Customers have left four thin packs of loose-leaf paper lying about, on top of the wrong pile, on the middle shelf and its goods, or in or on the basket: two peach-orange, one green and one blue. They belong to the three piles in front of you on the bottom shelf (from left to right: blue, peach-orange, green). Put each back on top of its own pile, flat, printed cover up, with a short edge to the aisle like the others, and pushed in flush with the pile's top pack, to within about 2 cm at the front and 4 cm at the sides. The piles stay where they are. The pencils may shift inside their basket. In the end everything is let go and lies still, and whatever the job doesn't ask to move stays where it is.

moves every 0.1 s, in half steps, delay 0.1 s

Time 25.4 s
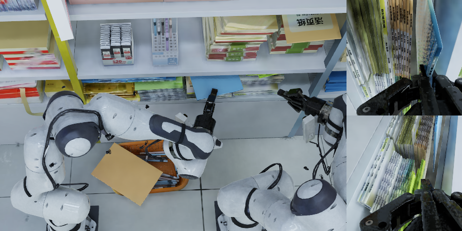C562 R596841461427528562472404509000e597768324 L537841464529498596501400498007e426765391

hold
L500494502
L500494502
hold
hold
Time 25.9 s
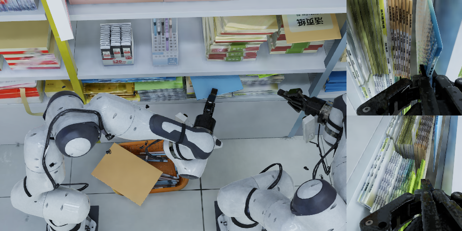C562 R596841461427528562472404509000e597768324 L537841464528498596501400498007e426765391

hold
R504496502496494492540 L490502465502502504494
R508490502493490486540 L481504433504502506494
R512484503489488481540 L471504404506502506494
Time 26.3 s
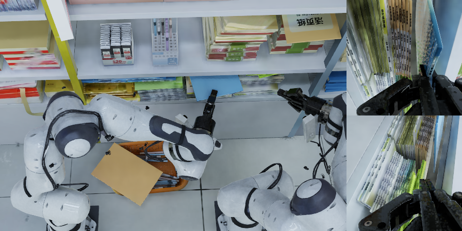C562 R596840461426531560468406510008e596767325 L536841460529498596503400497007e426764389

R512484501489488481535 L467502406508502506494
R510488496489488479525 L468508414506502508494
R512486497489488479517 L468508418506500508494
R512486497491490482507 L474508417504500506494
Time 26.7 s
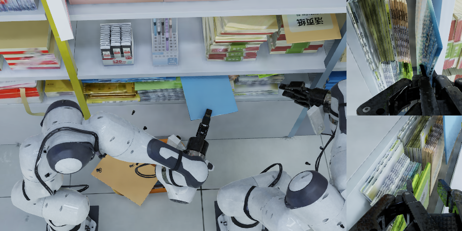C562 R599837462427548549452413513048e592763330 L530843438531495595509401492007e426759377

R512484495491492482500 L476508417504500506494
R512484493491492480500 L478510419504500506494
R512482491491492478500 L480512417504498508494
R512484491491492480500 L483512429504498510494
